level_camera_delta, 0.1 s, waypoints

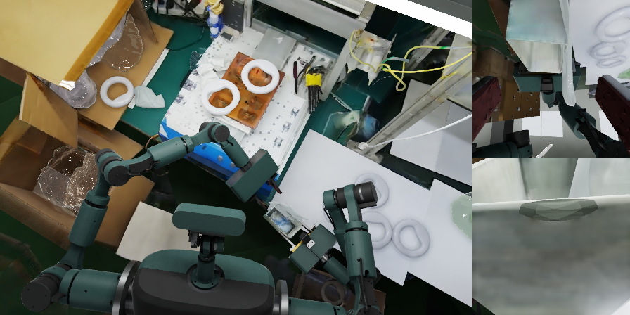R 181 1151 90, -67 27 69, 71 0 70, 62. L 108 1049 172, 54 64 -54, 71 -1 70, 61. Camera 1275, 0 96 28, 100 0 0

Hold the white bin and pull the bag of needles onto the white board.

R500499501500501500486 L505503494500500501499
